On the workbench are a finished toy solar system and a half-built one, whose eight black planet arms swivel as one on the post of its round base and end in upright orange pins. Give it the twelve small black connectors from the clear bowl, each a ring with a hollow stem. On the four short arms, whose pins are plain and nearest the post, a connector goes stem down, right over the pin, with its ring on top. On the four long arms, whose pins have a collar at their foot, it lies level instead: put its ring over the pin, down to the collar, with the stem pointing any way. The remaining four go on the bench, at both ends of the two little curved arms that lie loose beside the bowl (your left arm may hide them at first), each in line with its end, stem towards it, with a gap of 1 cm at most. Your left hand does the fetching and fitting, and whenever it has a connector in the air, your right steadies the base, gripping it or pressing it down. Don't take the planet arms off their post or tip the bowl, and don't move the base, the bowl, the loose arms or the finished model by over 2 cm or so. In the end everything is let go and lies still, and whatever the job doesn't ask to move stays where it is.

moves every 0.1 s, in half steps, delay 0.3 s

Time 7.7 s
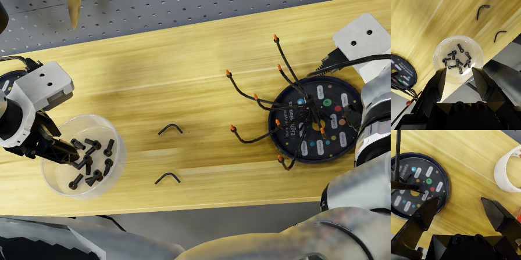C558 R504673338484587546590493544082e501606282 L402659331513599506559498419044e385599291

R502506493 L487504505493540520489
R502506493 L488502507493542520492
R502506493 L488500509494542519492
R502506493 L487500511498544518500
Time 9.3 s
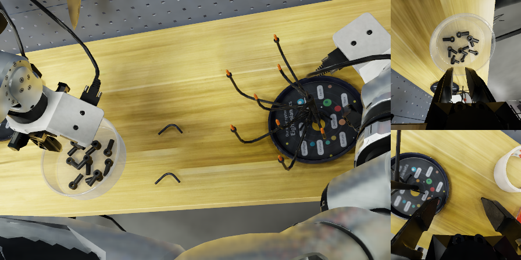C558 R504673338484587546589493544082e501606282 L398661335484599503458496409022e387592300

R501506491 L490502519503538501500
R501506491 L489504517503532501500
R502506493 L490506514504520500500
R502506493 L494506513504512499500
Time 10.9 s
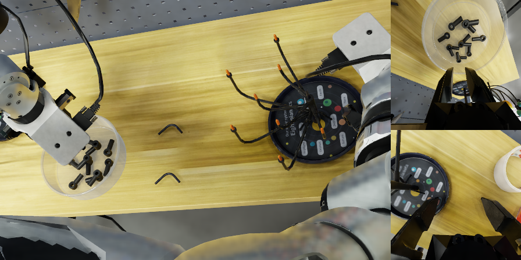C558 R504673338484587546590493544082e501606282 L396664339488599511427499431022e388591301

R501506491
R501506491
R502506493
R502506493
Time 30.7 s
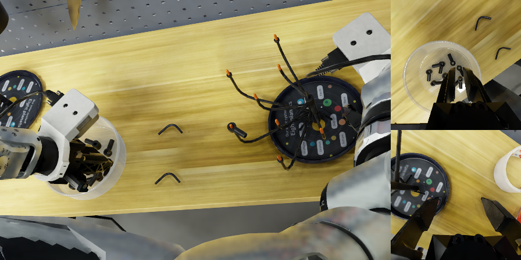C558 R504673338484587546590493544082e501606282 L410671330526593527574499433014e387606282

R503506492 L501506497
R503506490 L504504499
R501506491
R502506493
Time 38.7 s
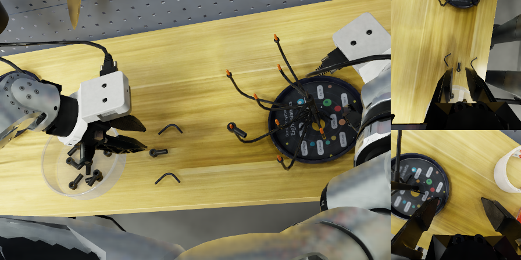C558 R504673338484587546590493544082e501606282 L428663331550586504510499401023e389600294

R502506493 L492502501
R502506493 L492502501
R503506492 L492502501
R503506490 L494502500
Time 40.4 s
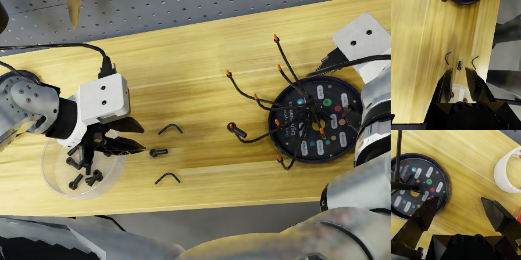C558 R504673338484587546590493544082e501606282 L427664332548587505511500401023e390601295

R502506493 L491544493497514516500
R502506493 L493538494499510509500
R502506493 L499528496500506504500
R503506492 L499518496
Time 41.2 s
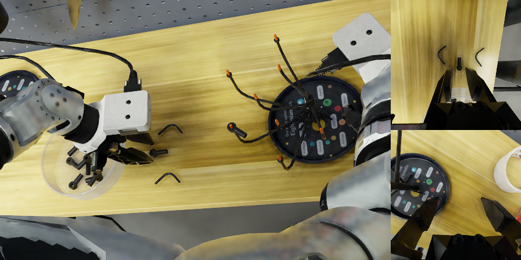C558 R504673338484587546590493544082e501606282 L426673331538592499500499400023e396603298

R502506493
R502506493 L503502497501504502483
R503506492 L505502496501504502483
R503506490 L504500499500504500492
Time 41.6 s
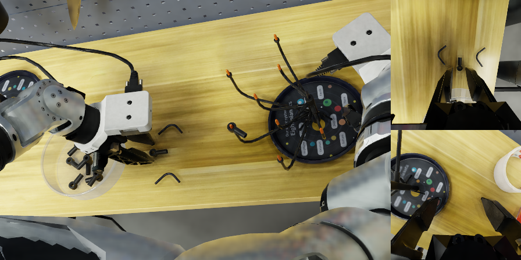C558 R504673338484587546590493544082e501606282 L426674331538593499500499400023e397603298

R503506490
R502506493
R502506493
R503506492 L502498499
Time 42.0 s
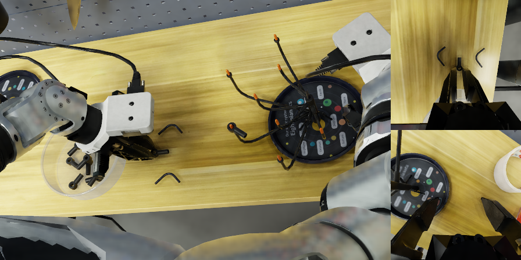C558 R504673338484587546590493544082e501606282 L427674331538593499499499400009e397603298

R503506490 L502494499
R503506490 L502482499
R502506493 L498472501
R502506493 L497466499
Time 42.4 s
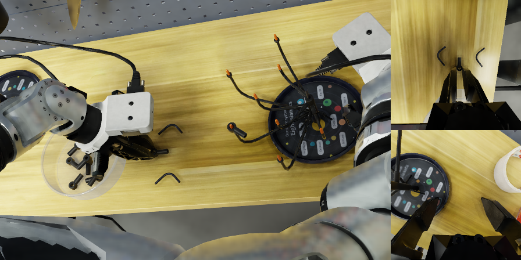C558 R504673338484587546590493544082e501606282 L427673331538593498498499400009e396603298

R503506492 L504460499
R502506493 L504466500
R503506490 L503474501
R503506492 L503486501
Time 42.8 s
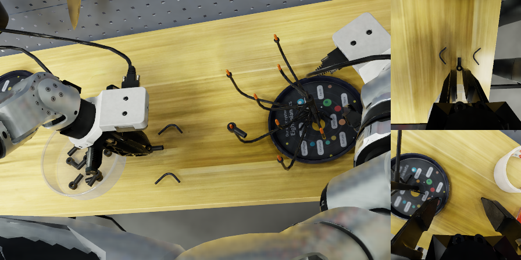C558 R504673338484587546590493544082e501606282 L426668331537593498497499400009e394601298

R502506493 L500492500
R503506490
R503506490 L499498503
R502506493 L497498503
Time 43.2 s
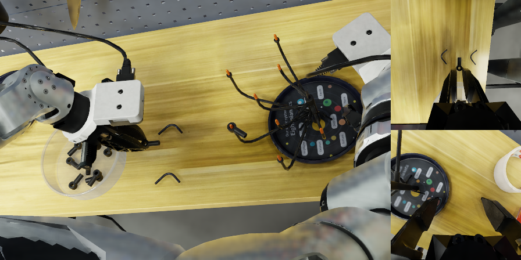C558 R504673338484587546590493544082e501606282 L427665331537593498497499400009e392600297

R502506493 L497498503
R503506492
R503506490
R503506490
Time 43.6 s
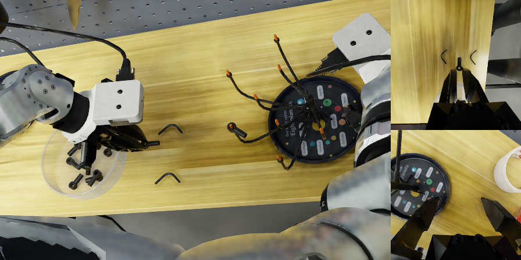C558 R504673338484587546590493544082e501606282 L427665331537593498497499400009e391600297

R502506493
R502506493
R503506492
R503506492
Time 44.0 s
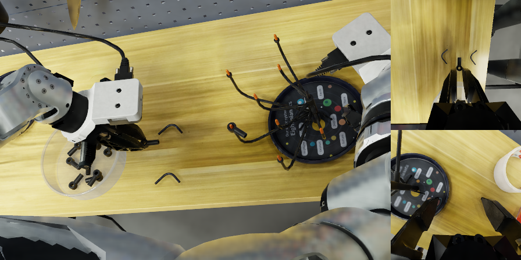C558 R504673338484587546590493544082e501606282 L427665331538593498498499400009e391600297

R503506490
R503506490 L511496496
R502506493 L521492492
R502506493 L545484483500502500500
R503506492 L562478477
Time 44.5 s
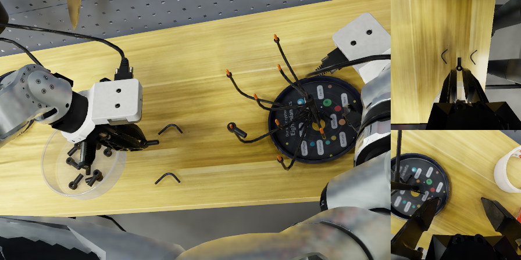C558 R504673338484587546590493544082e501606282 L427665331538593498498499400009e391600297

R503506492 L554482479500504500500
R503506490 L556480479
R503506492 L564478476500506500500
R502506493 L575472472500506500500
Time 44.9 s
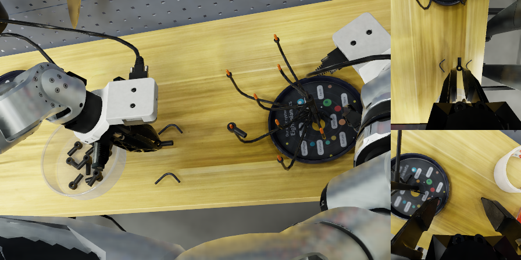C558 R504673338484587546590493544082e501606282 L435662327538592497497499400009e393600298

R503506490 L549482482
R503506492 L545482483499504503500
R502506493 L557478481501506502500
R503506492 L574470474500508500500
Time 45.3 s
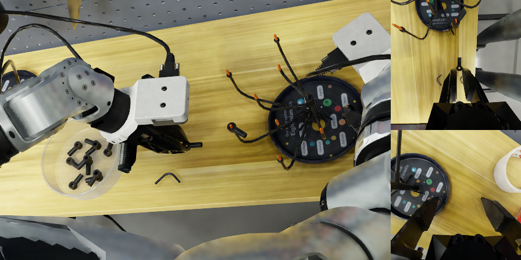C558 R504673338484587546590493544082e501606282 L446658323539592496494498400009e397601300

R503506492 L546482480
R503506492 L542480482501506502500
R503506492 L552476480501508502500
R502506493 L565470475502510499500
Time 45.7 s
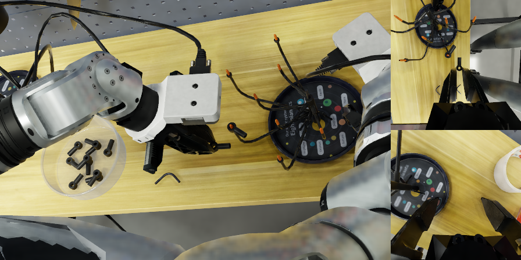C558 R504673338484587546590493544082e501606282 L456653320539592494491497400009e403602302

R503506490 L545480483501506502500
R503506490 L534484487501506502500
R502506493 L532484490502506499500
R502506493 L531486491
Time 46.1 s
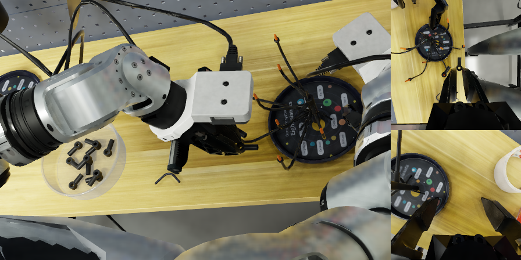C558 R504673338484587546590493544082e501606282 L465649316539592492487496401009e409602304

R503506492 L528488489502506499500
R503506492 L523488493
R503506492 L518492495
R503506492 L516496496
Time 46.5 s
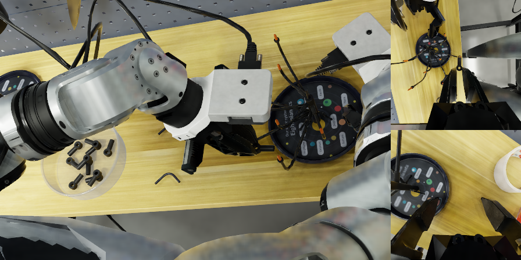C558 R504673338484587546590493544082e501606282 L470647314539592490485496401009e414602305

R503506492 L518496495504504500500
R503506490 L516496496504504500500
R503506492 L511500500506504500500
R502506493 L507506502506500500500
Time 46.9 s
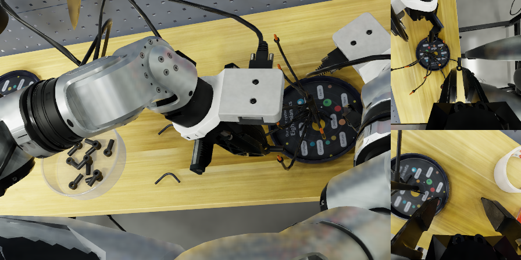C558 R504673338484587546590493544082e501606282 L472646313539592490483496401009e416602306

R503506492 L507506502508500499500
R503506490 L506504500
R503506490 L504500500
R503506492 L506498500
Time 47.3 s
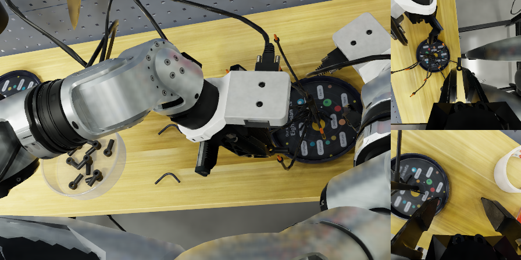C558 R504673338484587546590493544082e501606282 L473647313539592492483498401009e417602306

R502506493 L506498500
R503506492 L504500500
R503506492
R503506492
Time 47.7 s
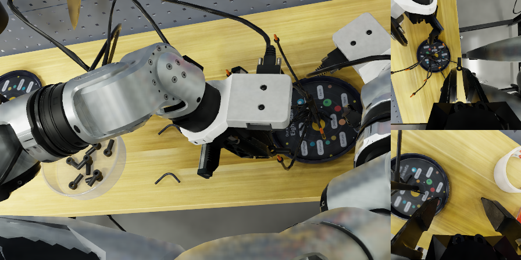C558 R504673338484587546590493544082e501606282 L473647313539592493483499401009e417602305

R503506492
R503506490
R503506490
R502506493
R502506493
R503506492
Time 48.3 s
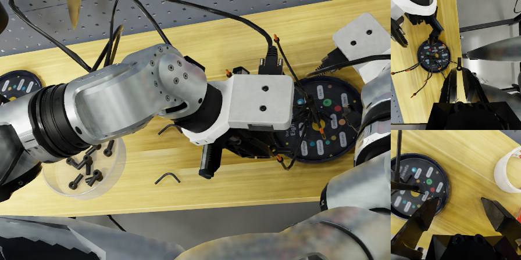C558 R504673338484587546590493544082e501606282 L473647313539592493483500401009e417602305

R503506492
R503506492
R503506490
R503506492 L501502497
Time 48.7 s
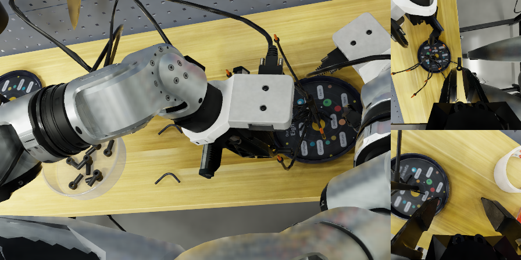C558 R504673338484587546590493544082e501606282 L473647313539592493483500401009e417602305

R502506493 L501504497
R503506492 L501506497
R503506492 L499508498502500499500
R503506490 L499510498
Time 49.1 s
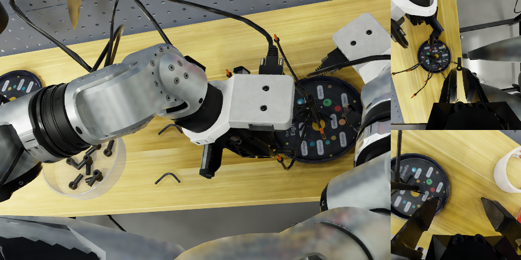C558 R504673338484587546590493544082e501606282 L474647313539592494483501402009e417603305

R503506490 L499510498
R502504493 L497510499
R502506493 L497510499
R502506493 L499510496
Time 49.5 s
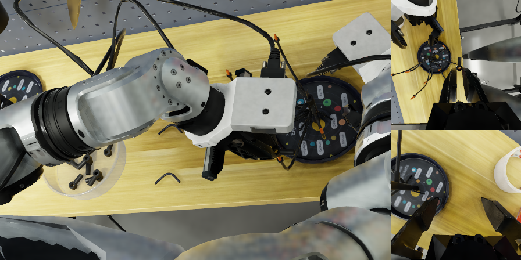C558 R504673338484587546590493544082e501606282 L474648313539592495482502402009e417603304

R502506493 L497510499
R502506493 L499510496
R502506493 L499510496
R502506493 L499510496
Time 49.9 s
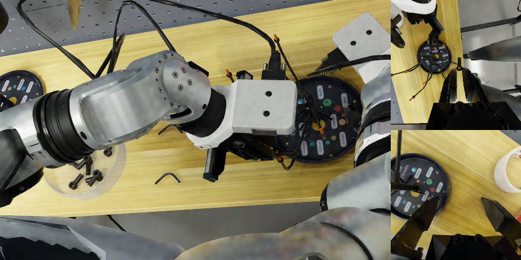C558 R504673338484587546590493544082e501606282 L474649313539592495483502402009e417603304

R502504493 L499512498
R502504493 L499516498
R502504493 L497516499
R502506493 L497514499
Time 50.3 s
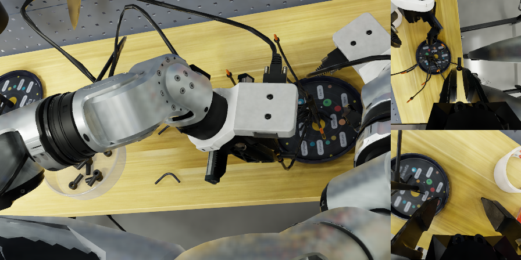C558 R504673338484587546590493544082e501606282 L474651313539592495482502402009e417604304

R502506493 L499508498
R502506493 L499506498
R502506493 L497502499
R502506493
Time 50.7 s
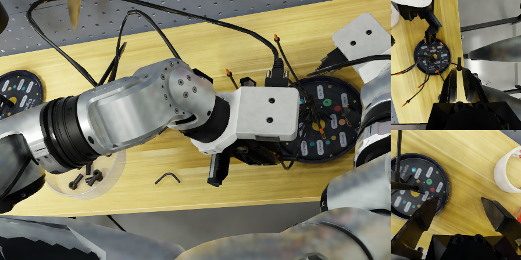C558 R504673338484587546590493544082e501606282 L474653313539592494482501402009e417605303

R502504493
R502504493 L497502499
R502504493
R502506493
R502506493
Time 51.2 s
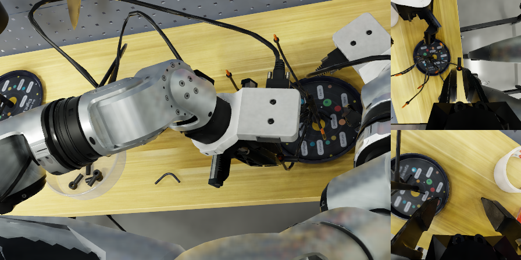C558 R504673338484587546590493544082e501606282 L474653313539592494482502402009e417605303

R502506493 L499502498500498500509
R502506493 L500502500500498500509
R502504493 L500500500500500500506
R502504493
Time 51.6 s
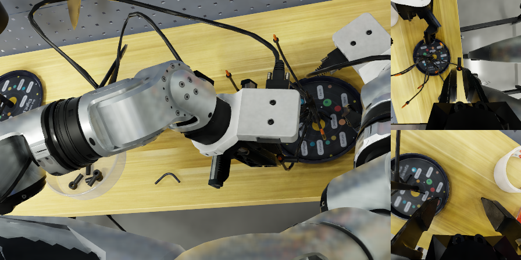C558 R504673338484587546590493544082e501606282 L474653313539592495483502402011e417605303

R502504493
R502506493
R502506493 L500494500
R502506493 L500490500
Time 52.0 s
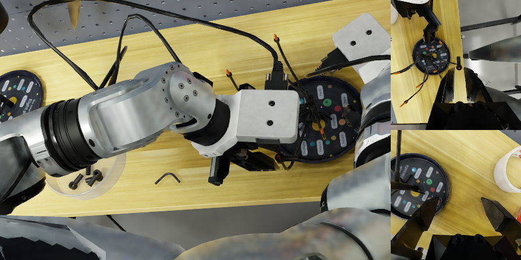C558 R504673338484587546590493544082e501606282 L474653313539592495483502401017e417605303

R502504493 L498482501
R502506493 L496476501499498498500
R502504493 L482476503497492493500
R502506493 L466480506495486487500
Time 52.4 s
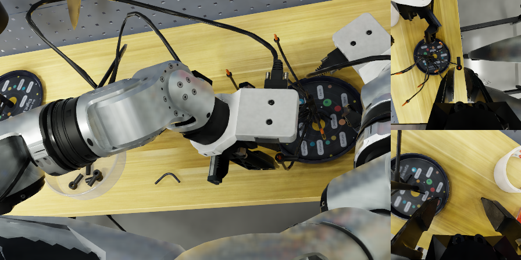C558 R504673338484587546590493544082e501606282 L474652313539592495483502402017e416605303

R502506493 L449490511495480481500
R502506493 L440498516497476475500
R502504493 L456498514498482477500
R502504493 L457496516500482477500
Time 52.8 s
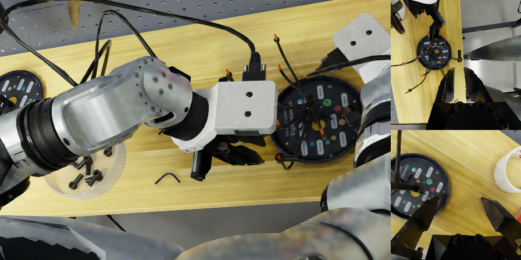C558 R504673338484587546590493544082e501606282 L467650314544590496490501400017e410605301

R502504493 L448500520500478478500
R502506493 L439504519501476480500
R502506493 L444500521501476480506
R502506493 L438502523502476482506
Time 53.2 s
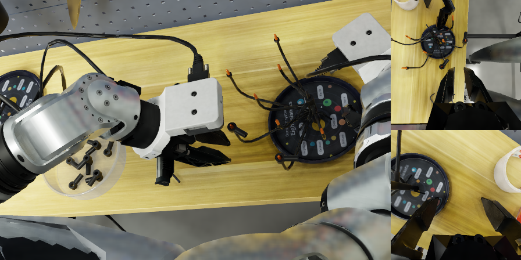C558 R504673338484587546590493544082e501606282 L456652317554584502505499400017e398607293

R502504493 L428508525501474485500
R502506493 L425510527502472489500
R502504493 L425510527501472491500
R502506493 L422510525500470494500
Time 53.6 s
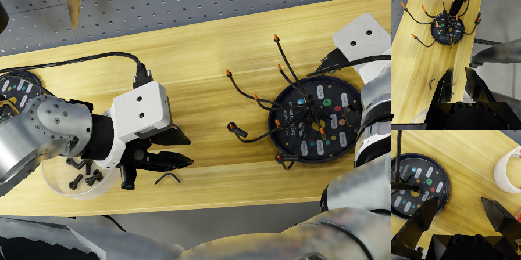C558 R504673338484587546590493544082e501606282 L444653320560579511519499402023e389606285

R502504493 L444506521499478496500
R502506493 L442508518498478501500
R502504493 L432512519495476504500
R502506493 L415516519492472507500
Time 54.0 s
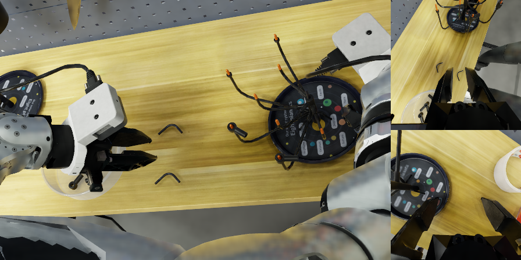C558 R504673338484587546590493544082e501606282 L432655324560577521535498406023e384604279

R502504493 L441510514495480504500
R502506493 L440512510494478507500
R502506493 L434514512490476508500
R502506493 L428516512489476511500
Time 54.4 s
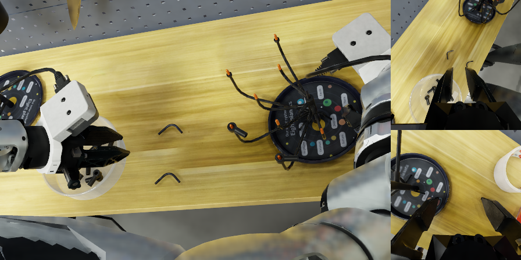C558 R504673338484587546590493544082e501606282 L421657328555579527547498412023e382602278

R502506493 L442512509490480508500
R502504493 L452510508494484507500
R502504493 L457510506494484507500
R502506493 L459512505494486507500
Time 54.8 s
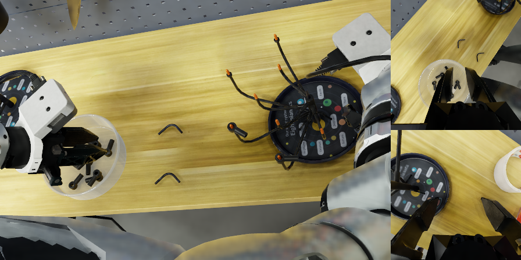C558 R504673338484587546590493544082e501606282 L412659330548583529556497417023e381602278

R502506493 L465510503494488507500
R503506492 L467508502496488506500
R502506493 L475506501495490504500
R502506493 L475508501498490505500
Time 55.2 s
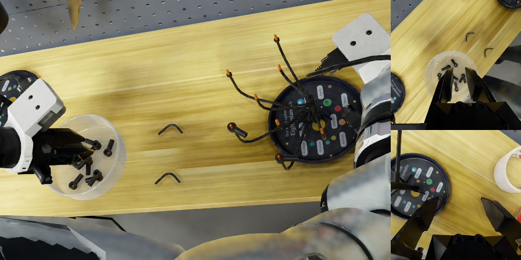C558 R504673338484587546590493544082e501606282 L407661332543585530562497421023e381601279

R502506493 L477510500498490505500
R502504493 L478512500500492504500
R502504493 L484510497500494504500
R502504493 L487508499500496504500
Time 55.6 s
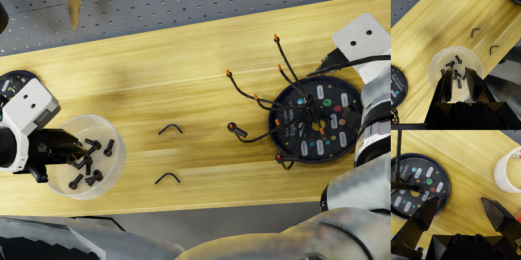C558 R504673338484587546589493544082e501606282 L404662332540586531565498424023e381601279

R502506493 L490506497
R502506493 L492504495
R502506493 L491504493
R502506493 L492504495
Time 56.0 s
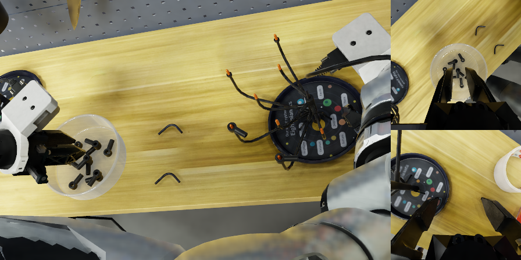C558 R504673338484587546590493544082e501606282 L403663333538586533566499425023e382602279

R502506493 L492504495
R502506493 L492504495
R502504493 L494504496
R502504493 L497502497
R502504493
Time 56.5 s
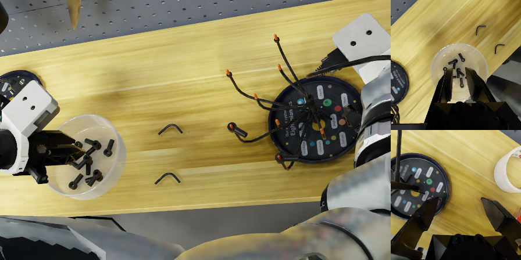C558 R504673338484587546590493544082e501606282 L403663332538587532567499426023e382602279

R502506493
R502506493
R502506493
R502504493 L500506500
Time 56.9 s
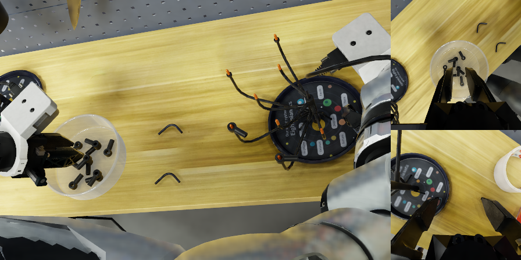C558 R504673338484587546590493544082e501606282 L402664332537587532567499426023e382602279

R502506493 L500512500
R502504493 L497526499502504499500
R502504495 L500536500502506499500
R502506493 L499534498500506500500
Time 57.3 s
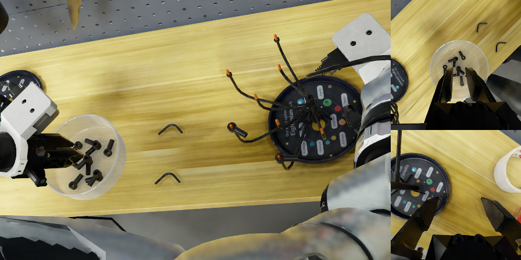C558 R504673338484587546590493544082e501606282 L402664332537587532567498426023e382602279

R502506493 L501530497
R502506493 L503518497
R502504493 L504512499
R502506493 L504506499
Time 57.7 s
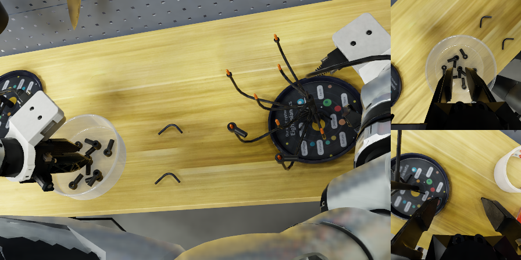C558 R504673338484587546590493544082e501606282 L402670332538587532566499425023e384604280

R502506493 L504504499
R502506493 L504502499
R502504493 L504502500
R502506493 L504502500502502499483
